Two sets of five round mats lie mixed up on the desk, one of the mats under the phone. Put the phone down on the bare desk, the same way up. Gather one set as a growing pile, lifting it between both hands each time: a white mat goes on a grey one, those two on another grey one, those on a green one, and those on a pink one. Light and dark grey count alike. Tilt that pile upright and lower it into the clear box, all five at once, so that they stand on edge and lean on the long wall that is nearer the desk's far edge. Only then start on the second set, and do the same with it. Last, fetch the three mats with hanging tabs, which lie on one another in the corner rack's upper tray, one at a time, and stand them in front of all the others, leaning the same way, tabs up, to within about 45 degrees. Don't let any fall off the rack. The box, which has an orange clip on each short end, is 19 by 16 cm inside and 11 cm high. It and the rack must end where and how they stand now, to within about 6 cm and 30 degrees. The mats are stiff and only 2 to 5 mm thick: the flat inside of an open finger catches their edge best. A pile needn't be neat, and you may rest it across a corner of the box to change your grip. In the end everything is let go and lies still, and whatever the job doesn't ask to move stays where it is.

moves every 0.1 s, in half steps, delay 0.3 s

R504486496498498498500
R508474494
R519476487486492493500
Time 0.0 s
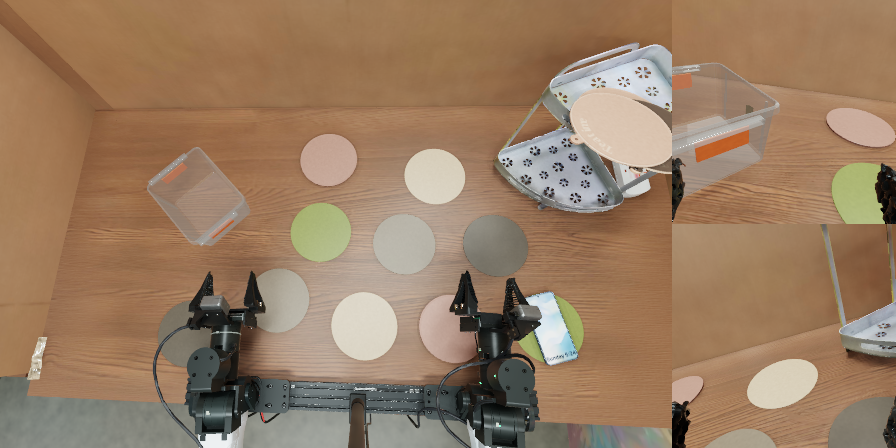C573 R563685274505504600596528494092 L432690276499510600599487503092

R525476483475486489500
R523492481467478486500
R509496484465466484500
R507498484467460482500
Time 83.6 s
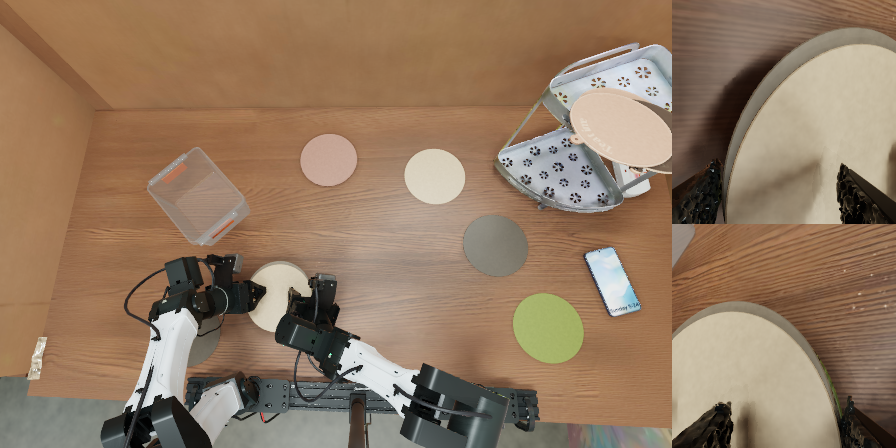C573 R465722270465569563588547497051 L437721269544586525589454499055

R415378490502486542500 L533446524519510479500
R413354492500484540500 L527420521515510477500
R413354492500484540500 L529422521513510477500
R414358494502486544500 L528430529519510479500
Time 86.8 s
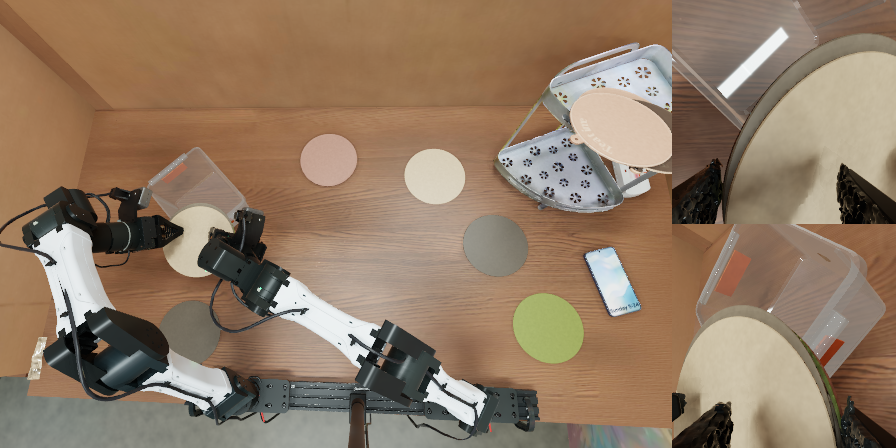C573 R421696302446558561572569499051 L393695302543586527589455502055

R430446462496478530500 L539494528511506477500
R436450457497478528500 L545498524511506477500
R452448468499484526500 L535500520511506483500
R471456477501490520500 L525508511507504488500
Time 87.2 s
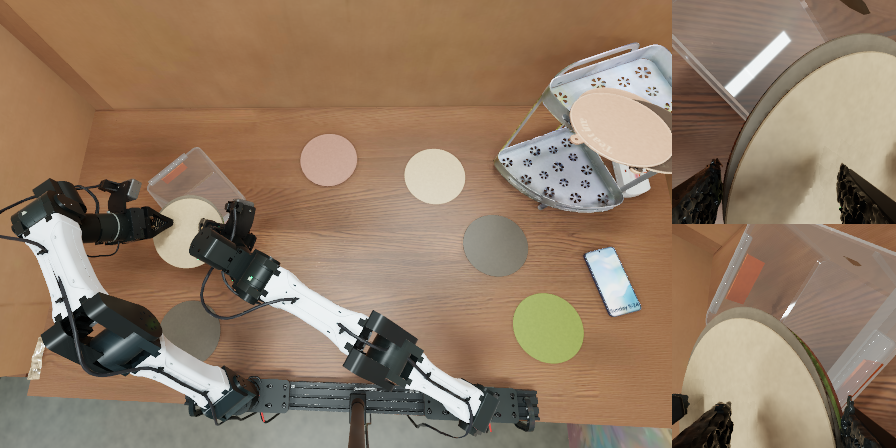C573 R417698305444557561571571499051 L388697305543586527589455503055

R487466487501494514500 L514508503505504490500
R500464494501496510500 L504502502504504494500
R506456502503500510500 L494498500504504498500
R512452507504502508500 L486498499504502502500
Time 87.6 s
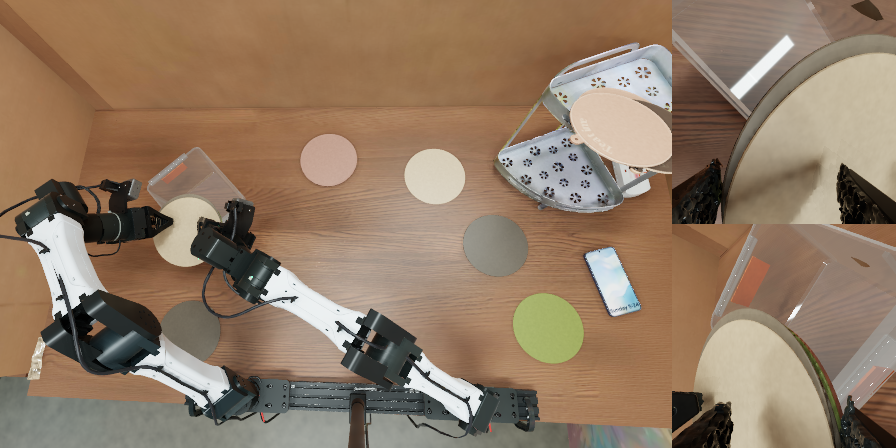C573 R416699306443554562569573499051 L387699306542586528590456502055

R516450507504504508500 L484496501
R512442505504502508500 L484494501
R516434505507502510500 L482492499
R518430505507502510500 L482490499502502502500
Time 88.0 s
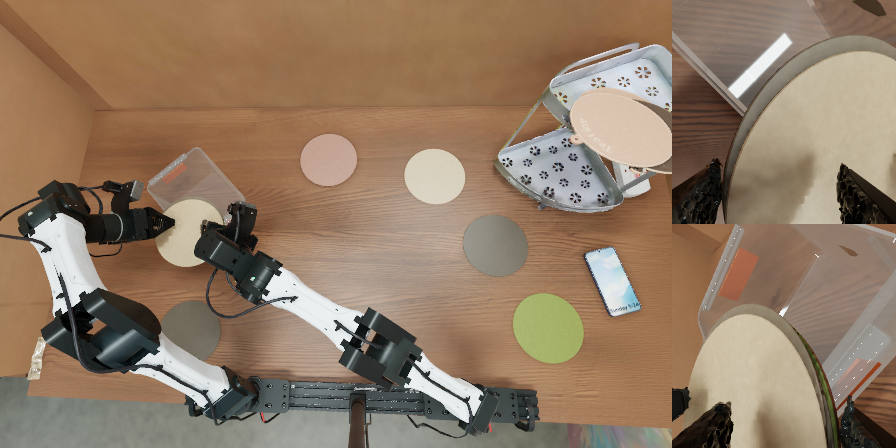C573 R416702305443556561569572499051 L387700306542586528590456501055

R522432505506502508500 L480488499
R522434507506502508500 L476484501502500504500
R522438507506502508500 L474484501
R518438507506502508500 L478486501
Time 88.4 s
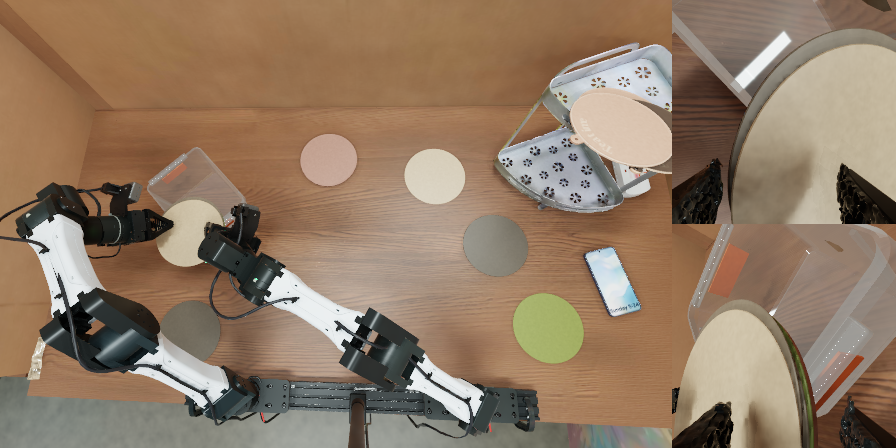C573 R419703304444557560570571499051 L386700305543586527589455502055

R512436507507502510500 L482488501
R508432508507502510500 L484490503
R506432508507502510500 L486490503
R507432510507502510500 L486490503
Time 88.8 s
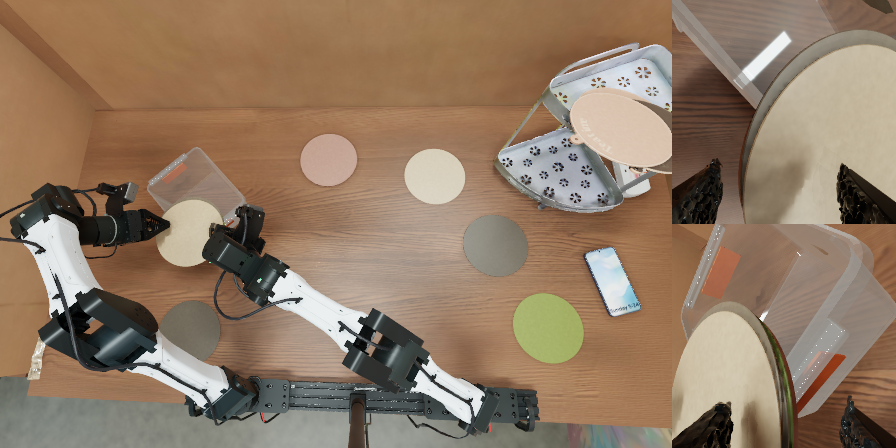C573 R420704304445557560571571498051 L385699305543586527589454503055

R506432508507502510500 L486490503
R506438508506500508500 L488492501
R504460506504500506500 L492496500
R502488502 L496498500
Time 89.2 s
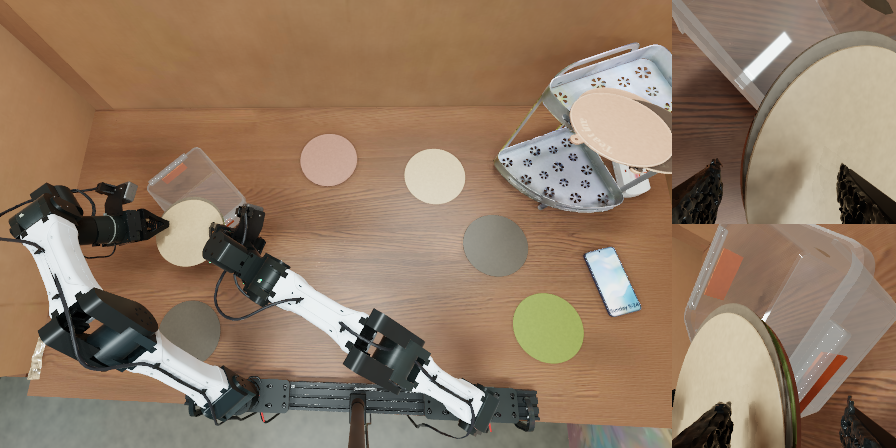C573 R421700305444555561569572499051 L384699305543586528589455502055

R498510500
R498512498
R498514498
R498514498
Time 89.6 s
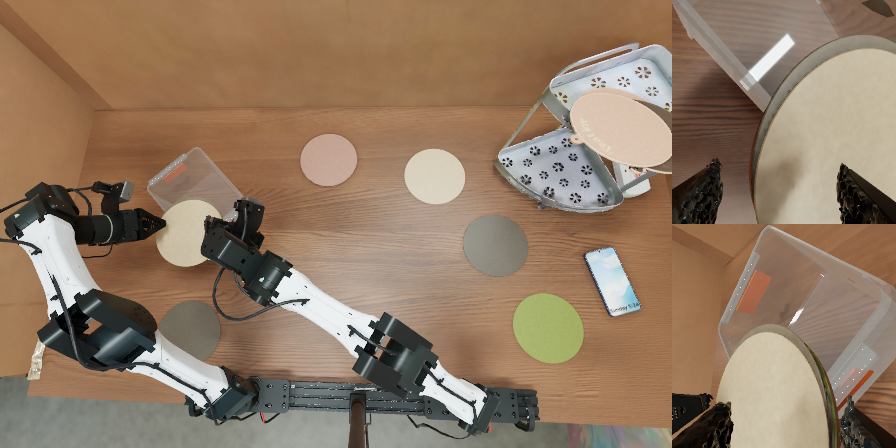C573 R421693306442552563567574500051 L383698305542586528590456501055

R498512498
R498512498
R498512498
R498512498
R498512500
R506494498 L490494501
R512476497500500502500 L478486503
R532442496 L448468507506498504500
R552404497502500506500 L424456508512498507500
R556386497507500510500 L459462482516492497500
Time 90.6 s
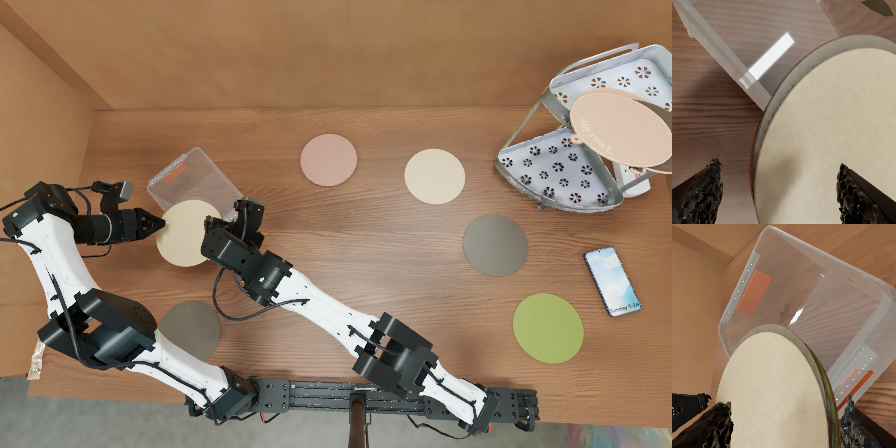C573 R422695305443554562568573500051 L381696305542586528590456502055

R550388493511500513500 L506476458515486487500
R539424488509500512500 L543480446513484477500
R541460480504498506500 L561468441519478475500
R549476477 L563464441527472473500
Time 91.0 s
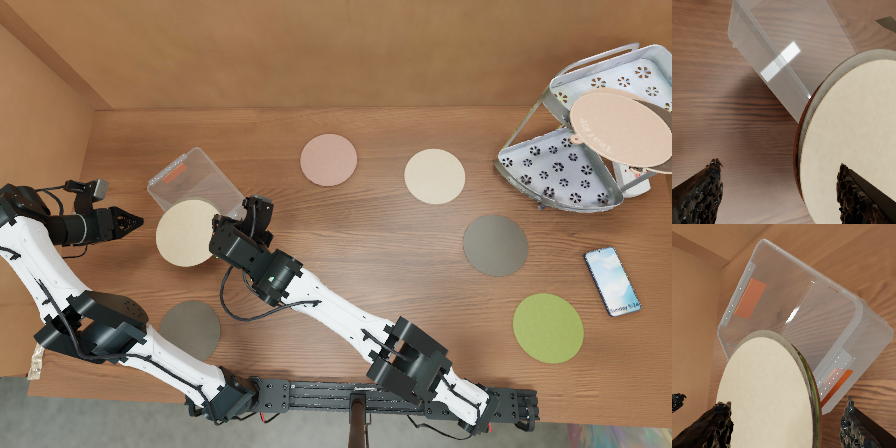C573 R430683305442550564566575501051 L374695301543584532588453506055

R537470486 L550470457519478475500
R537456486504500508500 L548476459519476471500
R543454484505500510500 L550486459520472469500
R555462477502500508500 L555488449522466465500
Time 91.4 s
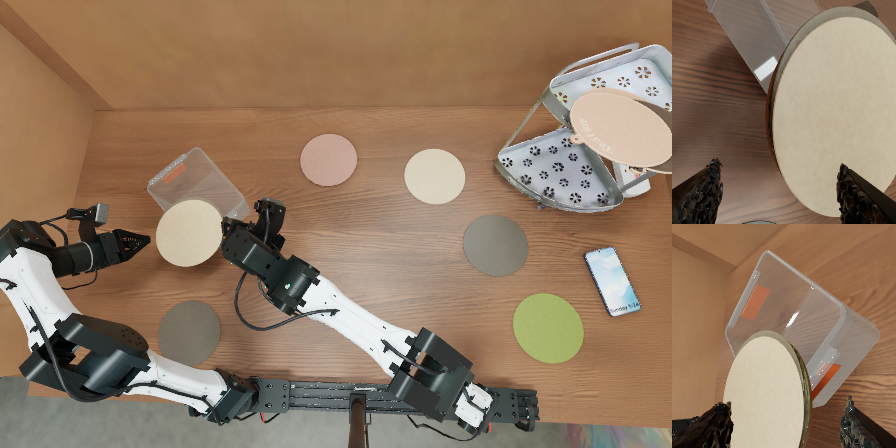C573 R436684302442551563567574501051 L380693292546577544582444512055

R557462479504500508500 L552482453526464463500
R557464479504500508500 L548482461526464461500
R557468477504500506500 L544484468526464461500
R557472477502498506500 L539486476526464461500
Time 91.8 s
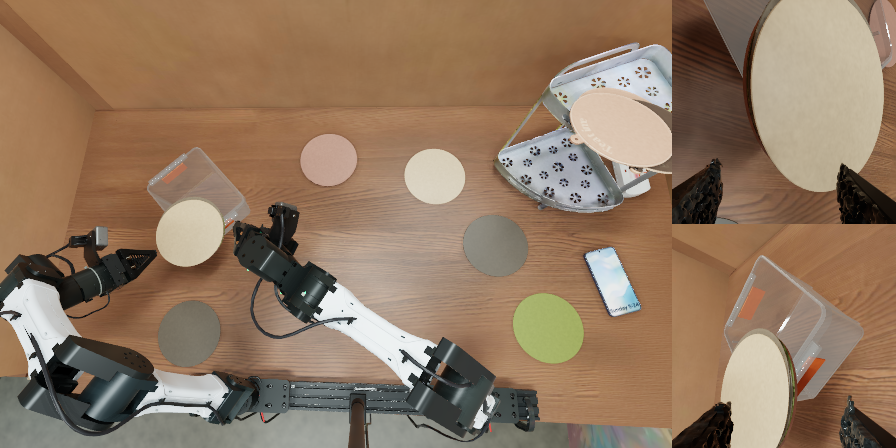C573 R444683298441550564565576501051 L386694283549565558570431519055

R555474477502498506500 L537484482528464461500
R555476479502498506500 L531484488528464459500
R553478477504500506500 L528484493526464457500
R553480477504500506500 L520486499526464455505
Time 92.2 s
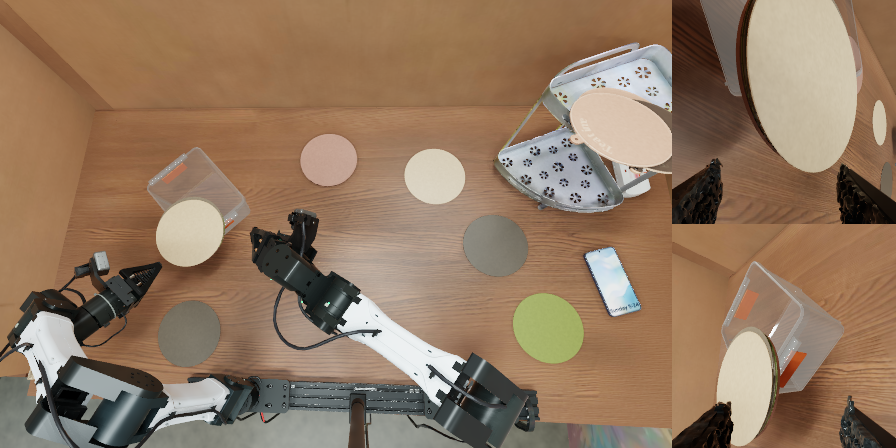C573 R454682295441549564565576501051 L389696278545551573555419522055

R553482477504500506500 L518486501526464453505
R555486479502498506500 L518486505525466449505
R555488477 L518486507523466441500
R551490477 L520498507516468429500
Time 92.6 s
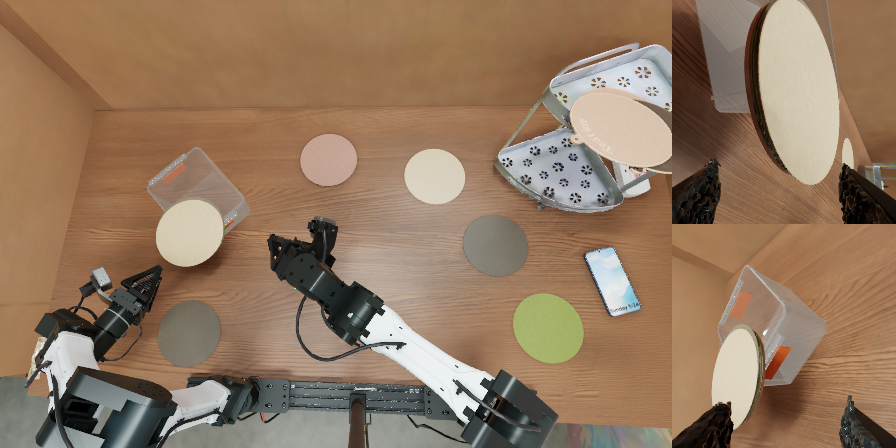C573 R462682291441548565564577502051 L388698279536537586544412519059

R543490480 L528514505508474415500
R527488487 L534522498498484416500
R521496489 L534532498494488418500
R518500491 L530532500495492436500
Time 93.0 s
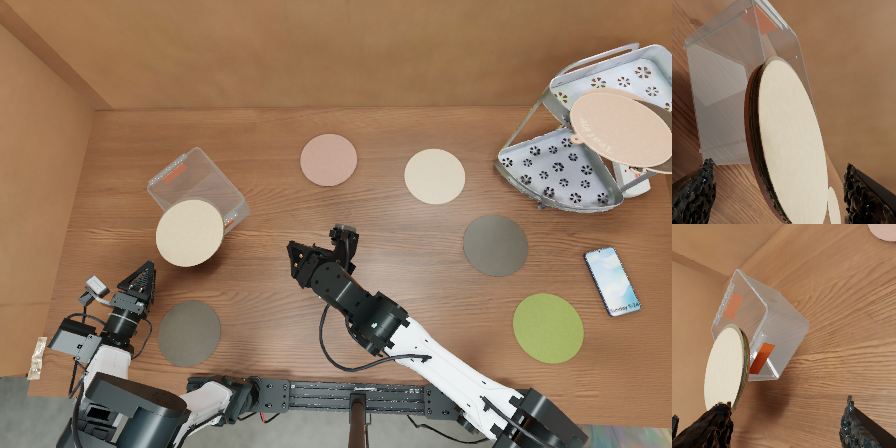C573 R472683288441548565564577501051 L384696282521516597534406508061

R516502493 L530530500495494448500
R510500495502500502500 L528526499494496456500
R504498498500500500500 L524518497492498468500
R502500500 L522514497493500478500
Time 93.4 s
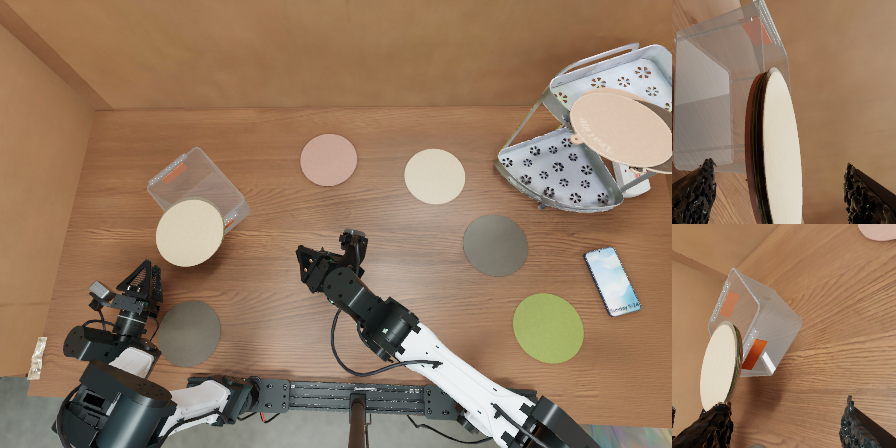C573 R474686287440548565564577501051 L384699283519510598515401507061

R500504500 L522510497495500486500
R498510500498500498500 L520506497498500492500
R500512500 L520506497498500494500
R498510500 L516504497
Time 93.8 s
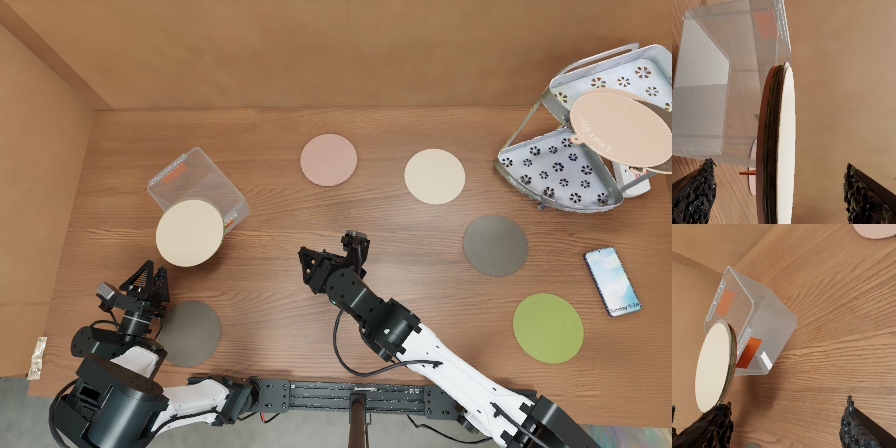C573 R474687286440547565563577502051 L385700283519510598504401509061

R498510500 L508500498
R498510500 L504496498
R498510500 L502494500
R498510500 L502494500
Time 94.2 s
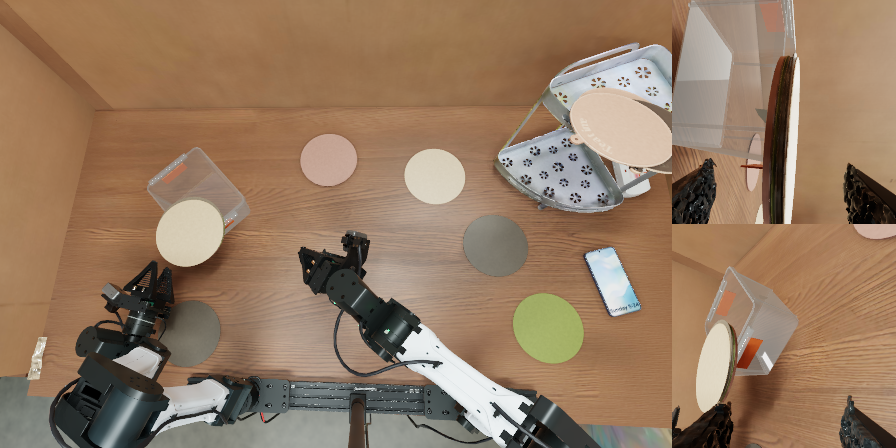C573 R474687286440547565563577502051 L387702282519511598500401511061

R498508500
hold
hold
hold
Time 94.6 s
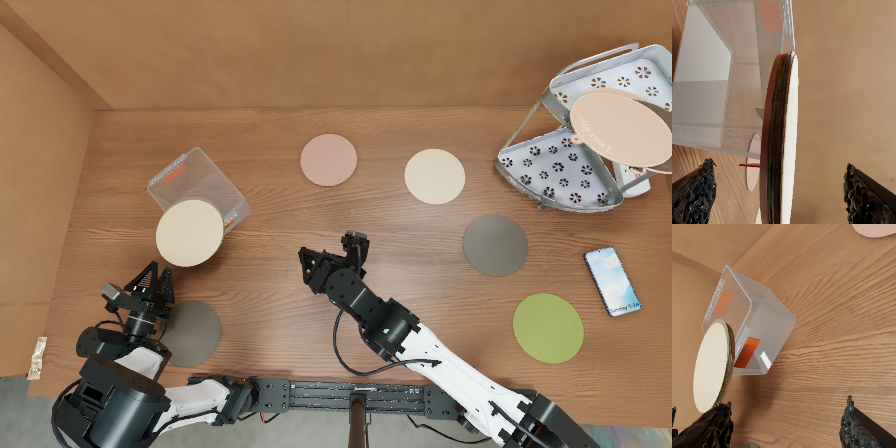C573 R474688286441549564564577501051 L387701282519510598501401510061

R498496502
R498496502
R498494502
R498494502
R498494502
R498494502
R498494502 L503500518
R498494502 L506500534
